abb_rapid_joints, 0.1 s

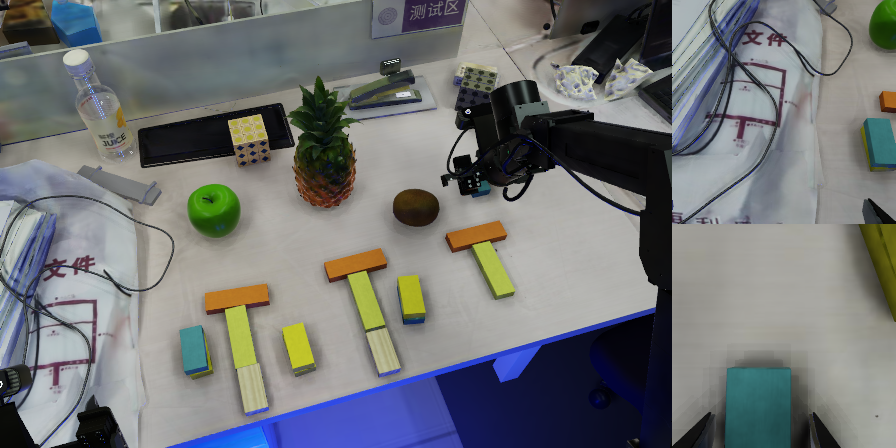R joints -4 120 85 -23 -3 -3, 512 -326 13, 49 1 -87, 0 -100 -1, 46. L joints -11 29 32 -36 -10 -6, 234 285 164, 82 1 -57, 1 -100 0, 87. Camera 3 52 720, 56 -15 -82, -27 -96 0
T_ROB_R: MoveAbsJ [-4.2,120.4,85.4,-23.4,-2.7,-2.6], vmax, fine, tool0;
T_ROB_R: g_MoveTo 45.6;
T_ROB_L: MoveAbsJ [-10.6,28.8,31.8,-35.7,-9.8,-5.7], vmax, fine, tool0;
T_ROB_L: g_MoveTo 87.0;

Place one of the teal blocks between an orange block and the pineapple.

T_ROB_R: MoveAbsJ [-4.0,120.2,85.3,-23.3,-2.2,-2.7], vmax, fine, tool0;
T_ROB_R: g_MoveTo 14.6;
T_ROB_L: g_MoveTo 87.6;
